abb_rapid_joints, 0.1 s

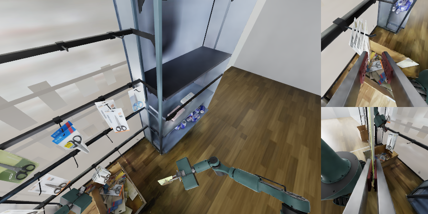R joints 144 -81 11 37 -48 54 -126, 436 -64 591, -23 85 -47, 96 26 0, 2. L joints -76 -68 108 -73 -9 -14 -2, 412 477 459, 68 -24 -70, -32 -95 1, 21. Base. Camera 304 0 1383, 68 0 -73, 0 -100 0
T_ROB_R: MoveAbsJ [144.4,-80.7,11.0,37.3,-48.4,53.9,-125.5], vmax, fine, tool0;
T_ROB_R: g_MoveTo 1.8;
T_ROB_L: MoveAbsJ [-76.3,-68.4,108.2,-73.3,-8.6,-13.6,-2.1], vmax, fine, tool0;
T_ROB_L: g_MoveTo 20.9;
Set_base [0.0,0.0,0.0];

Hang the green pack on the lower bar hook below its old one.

T_ROB_R: g_MoveTo 0.0;
T_ROB_L: MoveAbsJ [-76.1,-68.8,108.6,-74.1,-7.7,-12.9,-2.1], vmax, fine, tool0;
T_ROB_L: g_MoveTo 21.8;
